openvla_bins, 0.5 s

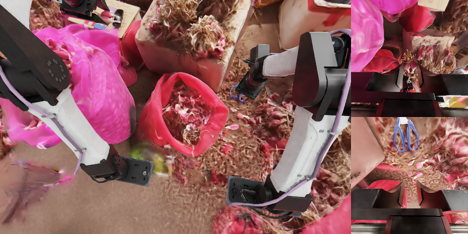R 309 -97 728, 22 9 97, 79 56 -23, 35. L -239 -336 530, 4 -12 99, 23 -97 -13, 39. Camera 871, -8 -27 -96

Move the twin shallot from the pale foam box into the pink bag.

128 127 128 129 128 128 102 104 146 91 127 124 120 82
